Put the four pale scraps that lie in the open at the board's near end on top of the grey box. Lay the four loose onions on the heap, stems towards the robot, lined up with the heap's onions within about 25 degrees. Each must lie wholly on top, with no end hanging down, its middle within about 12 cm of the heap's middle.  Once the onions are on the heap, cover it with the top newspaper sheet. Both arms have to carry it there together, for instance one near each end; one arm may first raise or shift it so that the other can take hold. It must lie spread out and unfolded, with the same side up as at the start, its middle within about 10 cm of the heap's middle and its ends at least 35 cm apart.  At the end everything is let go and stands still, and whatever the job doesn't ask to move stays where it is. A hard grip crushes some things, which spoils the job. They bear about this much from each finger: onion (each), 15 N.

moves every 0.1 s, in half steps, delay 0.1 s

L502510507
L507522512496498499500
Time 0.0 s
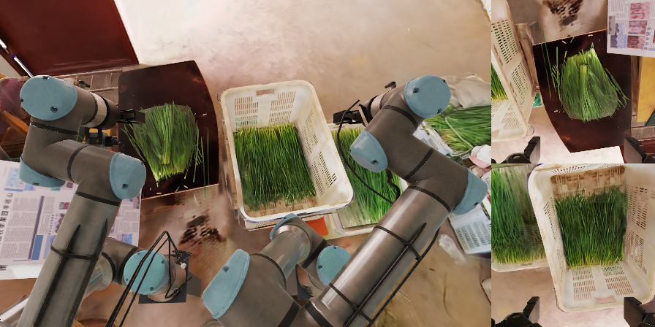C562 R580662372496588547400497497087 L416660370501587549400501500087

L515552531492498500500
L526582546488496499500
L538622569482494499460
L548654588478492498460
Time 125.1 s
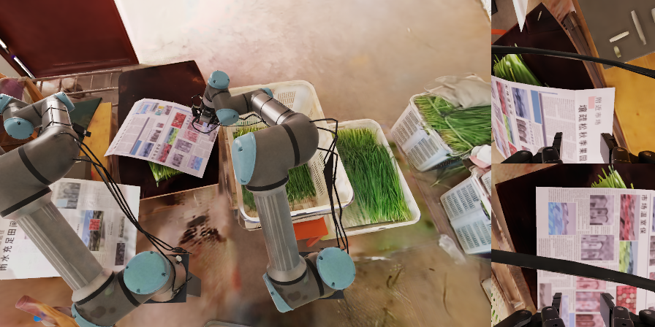C562 R454756441469595507408468523044 L324759425551585515414547521044

R502432500 L492430498
R500456500 L494456499
R500472500 L497474497
R500484500 L497484497
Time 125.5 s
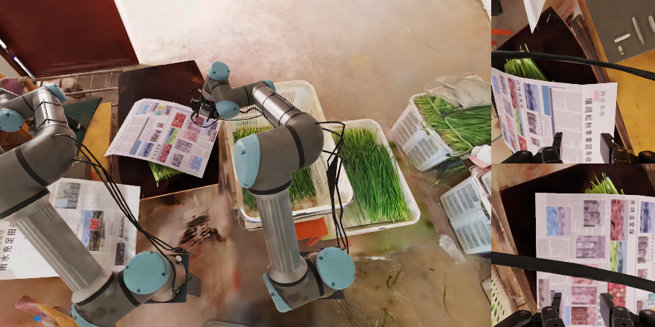C562 R455749441469595507408468523044 L323751425551585515414547521044

R498488500 L499490498
R498492501 L499492498
R498494501 L498494500
hold
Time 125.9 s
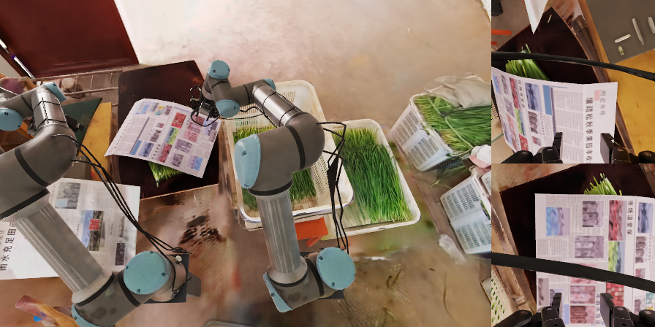C562 R455748441469595508408468523044 L323750425550585515414547521044

hold
hold
hold
hold
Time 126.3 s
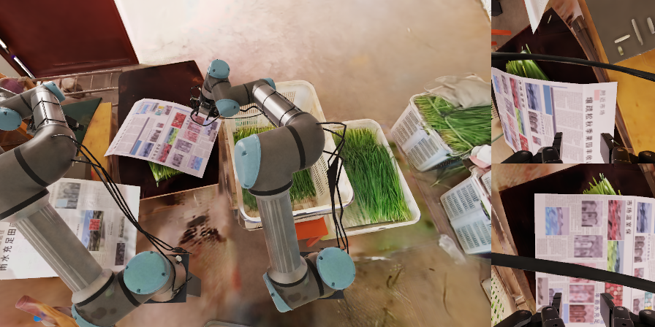C562 R455747441469595508408468523044 L323750425550585515414547521044

hold
hold
hold
hold
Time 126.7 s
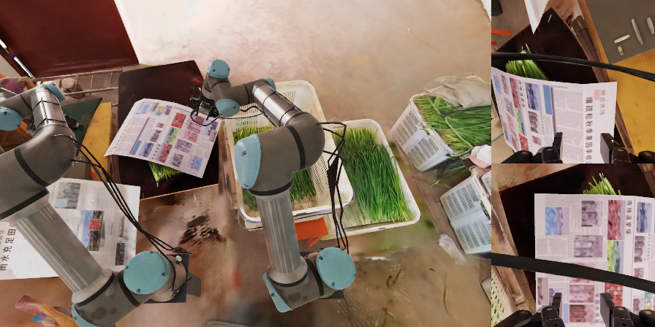C562 R455747441469595508408468523044 L323750425550585515414547521044

hold
hold
hold
hold
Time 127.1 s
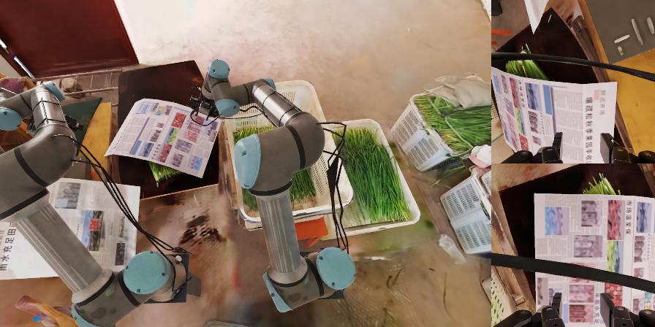C562 R455747441469595508408468523044 L323750425550585515414547521044

hold
hold
hold
hold
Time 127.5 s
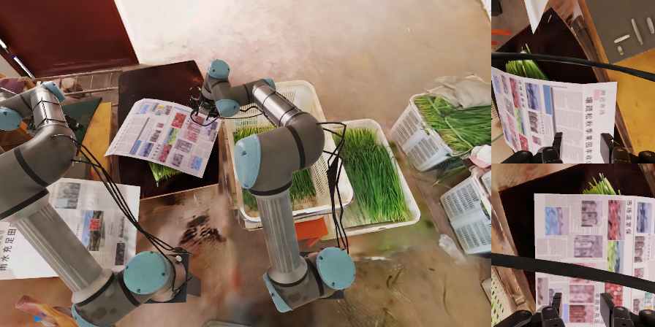C562 R455748441469595508408468523044 L323750425550585515414547521044

done
